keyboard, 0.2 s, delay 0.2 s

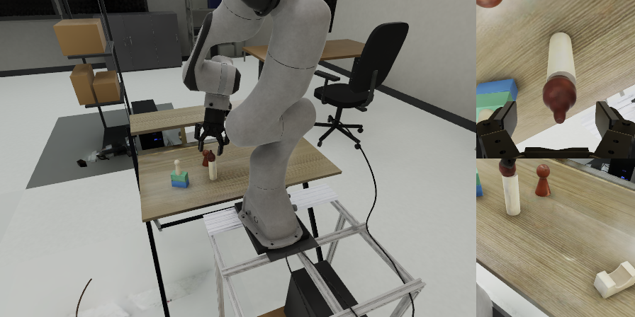R -103 530 828, -15 91 -38, 94 1 -34, 66. Camera 663, 0 57 82, 100 0 0

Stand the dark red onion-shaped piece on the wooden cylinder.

> d1 r12 w3
